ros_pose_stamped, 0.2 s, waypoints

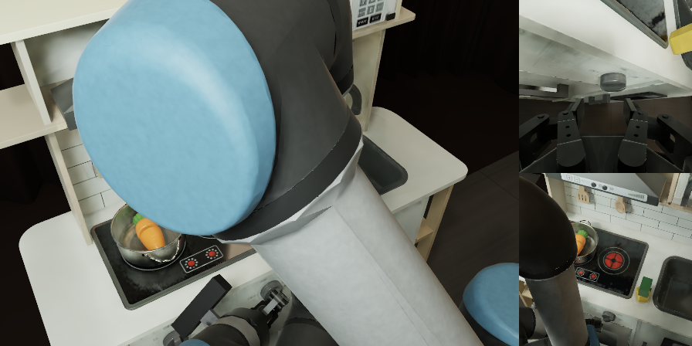R 267 143 -41, 45 -60 -66, 0 -74 67, 46. Camera -111 376 671, 64 -37 -68, -50 -86 0
pose: {position: {x: 0.2673, y: 0.1426, z: -0.0410}, orientation: {x: 0.907, y: 0.086, z: 0.217, w: 0.350}}
gripper: {position: 0.0460}

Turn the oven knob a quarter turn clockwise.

pose: {position: {x: 0.2782, y: 0.1363, z: -0.0461}, orientation: {x: 0.907, y: 0.086, z: 0.217, w: 0.350}}
